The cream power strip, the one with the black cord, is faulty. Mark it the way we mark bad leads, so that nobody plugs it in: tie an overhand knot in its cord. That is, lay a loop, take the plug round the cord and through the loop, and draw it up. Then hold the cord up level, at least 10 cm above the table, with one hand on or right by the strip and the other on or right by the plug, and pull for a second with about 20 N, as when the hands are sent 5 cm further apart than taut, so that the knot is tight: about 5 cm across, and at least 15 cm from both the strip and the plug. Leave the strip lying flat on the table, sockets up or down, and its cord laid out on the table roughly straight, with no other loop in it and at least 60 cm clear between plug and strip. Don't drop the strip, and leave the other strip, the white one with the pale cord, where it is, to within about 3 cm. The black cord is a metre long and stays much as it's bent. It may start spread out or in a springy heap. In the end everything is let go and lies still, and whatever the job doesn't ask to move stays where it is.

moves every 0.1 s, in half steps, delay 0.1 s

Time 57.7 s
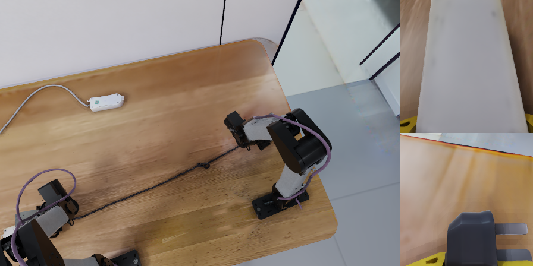C568 R573732345571557541550499414024 L362732254423557472469505595054

R498514486 L495514509507502499490
R498512487 L498514508507502499490
R497510492 L498512508505504498490
R497508496 L500508509505504498490
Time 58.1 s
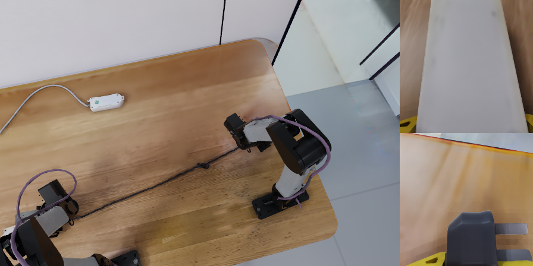C568 R573733344571557541551499414024 L362733254422557473469503595054

R496506498 L501504507
R496504498 L500502504
R496504498
R499504497
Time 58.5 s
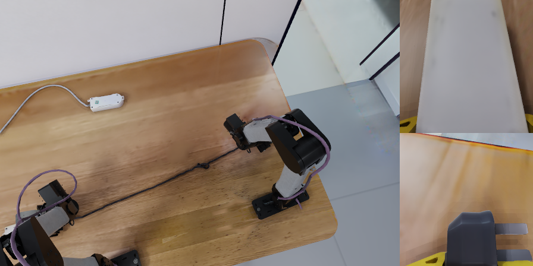C568 R573733344571557541550500414024 L362734255422558475471502596054

R499502497
R498502499500500500527 L503500499498500499532
R500500500500500500527 L503500499498500499532
R500500500500500500523 L501500498498498499527
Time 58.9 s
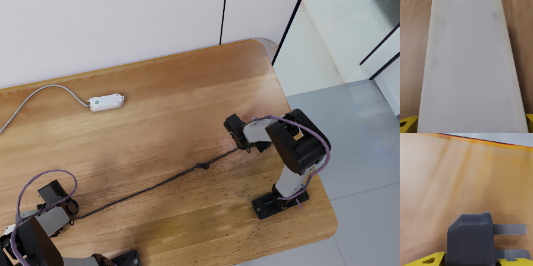C568 R573733344570558541550500414037 L361734255422558475471501596071

hold
hold
hold
hold
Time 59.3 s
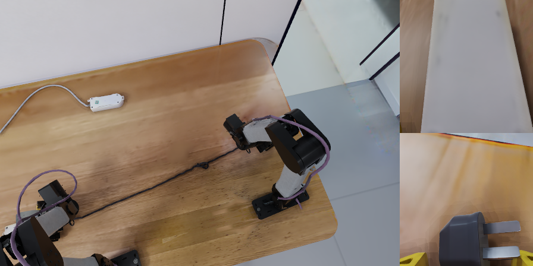C568 R573734344570558541551500414049 L362734255423558475471503596084

hold
hold
R497482496 L503482504
R494466495 L508466502
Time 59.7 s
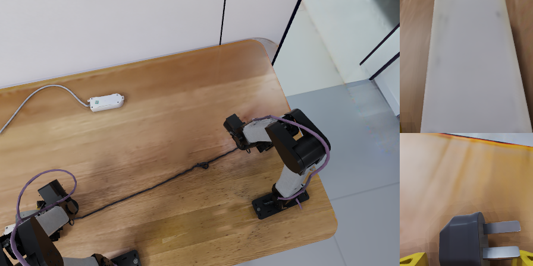C568 R573734344570558541551500414049 L362734255423558474470503595084

R485432490 L517434507
R473404491 L526404511
R467388490497498505500 L532388512501504498500
R472386481490498506500 L538392504497504489500
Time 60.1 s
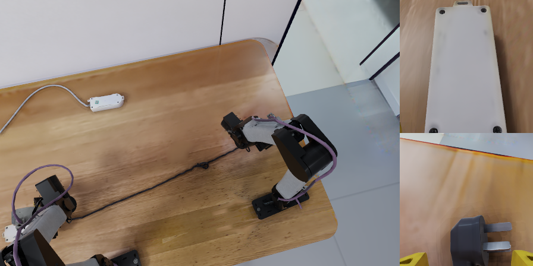C568 R569725344569558543551502414049 L363724258422558476471500596084

R476392472477492510500 L547402497492510476500
R476394469469486516500 L553410498491514461500
R480412469468484515500 L553432498493518458500
R483430473468482513500 L551450497493518458500
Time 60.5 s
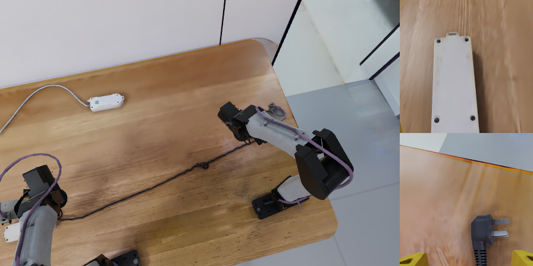C568 R564710343563564543554503416049 L366708261424562480474499596084

R491462475474486507500 L545484492492516469500
R497482480480490503500 L534500491492512476500
R500490487488494501500 L526506493495510484500
R499488493495494502500 L517500498498508490500
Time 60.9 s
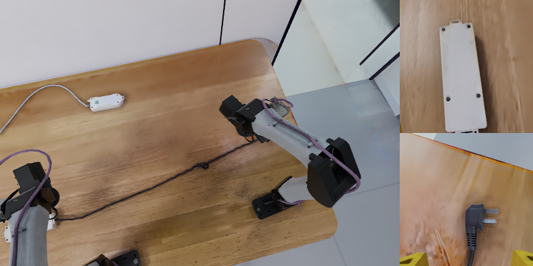C568 R562702340557572538559497419049 L371702261433572481478505597084

R497486496 L512496502501506494500
R499486497 L509494505502506496500
R498488499 L506494505504506497500
R497492501 L504494505
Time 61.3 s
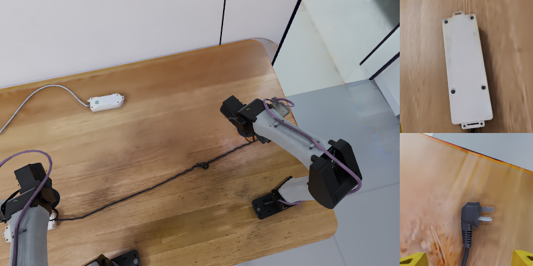C568 R562702339556573538560495420049 L372702261435574482480507598084

R497496501 L501496503
R497498501
hold
hold
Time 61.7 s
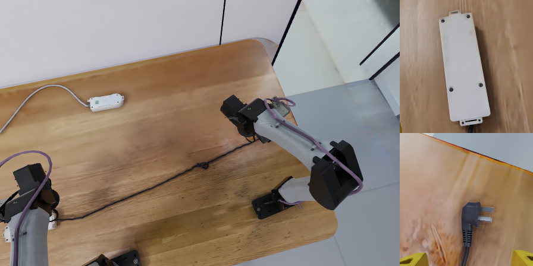C568 R562701339556574538561495421049 L373701261435574484482506598084

hold
hold
hold
hold
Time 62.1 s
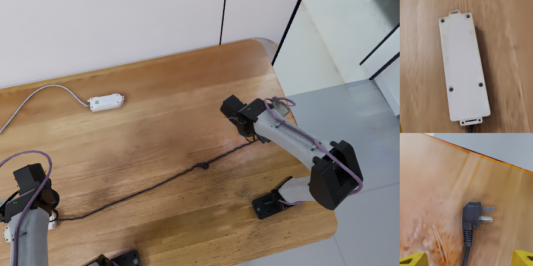C568 R562701340556574538561495421049 L373701261435574484482506598084

hold
hold
hold
hold
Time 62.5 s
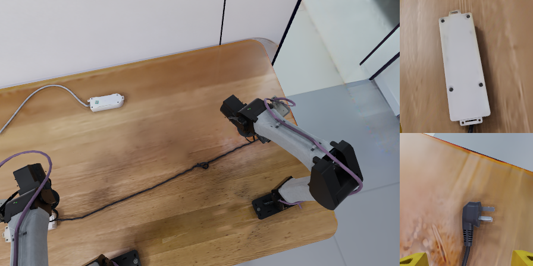C568 R562701340556574538561495421049 L373701261435574484482506598084

hold
hold
hold
hold
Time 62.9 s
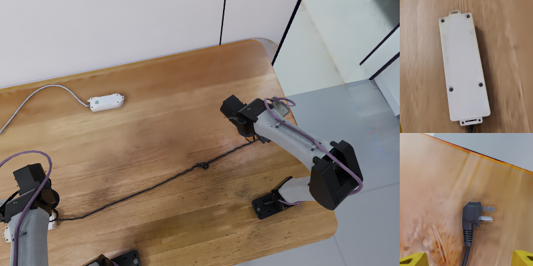C568 R562701340556574538561495421049 L373701261435574484482506598084

done
